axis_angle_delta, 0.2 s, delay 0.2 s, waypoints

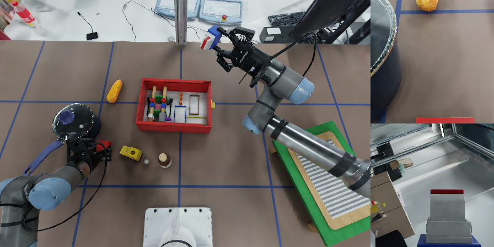R 631 -124 378, 54 83 15, 24 -32 92, 50. L 356 321 52, 58 -1 -82, -2 -100 0, 50. Camera 188 -20 788, 36 -1 -93, 0 -100 1

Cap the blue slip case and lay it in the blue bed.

right position: -11.2 9.2 -7.2; rotation: 0.19 0.79 0.58 16.6; gripper: 1.0
left rotation: 0.08 0.76 0.64 0.2; gripper: 1.0
